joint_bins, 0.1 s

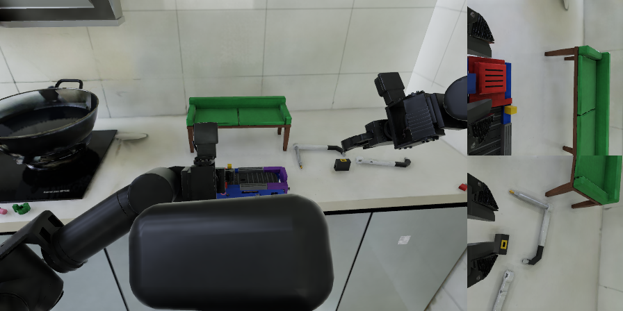R joints -119 -71 100 -92 -116 55 -25, 599 -375 131, 71 10 -70, 13 -99 -1, 28. L joints -63 29 -57 -116 104 30 88, 562 33 88, 86 -3 -51, -3 -100 0, 55. Camera -67 20 562, 83 -7 -55, -8 -100 0

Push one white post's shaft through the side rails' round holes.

132 132 130 134 131 121 129 87 128 129 127 128 128 127 128 173
